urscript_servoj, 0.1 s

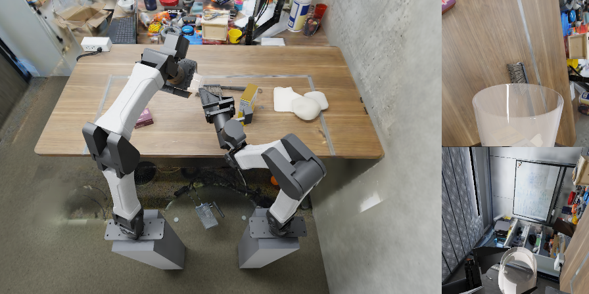R joints 38 93 37 73 23 76, 381 11 263, 94 23 25, 28 -7 -96, 74. L joints -24 109 118 -63 -13 -93, 444 46 267, 63 -3 -77, 74 -28 61, 67. Camera -185 -34 861, 52 -2 -85, -2 -100 1
servoj([0.6604, 1.6316, 0.6401, 1.2722, 0.4077, 1.3229]) # right
rq_move(0) # right
servoj([-0.4205, 1.8973, 2.0669, -1.0909, -0.2333, -1.6227]) # left
rq_move(23) # left

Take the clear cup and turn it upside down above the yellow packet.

servoj([0.6297, 1.7093, 0.7568, 1.2309, 0.3817, 1.3369]) # right
rq_move(162) # left
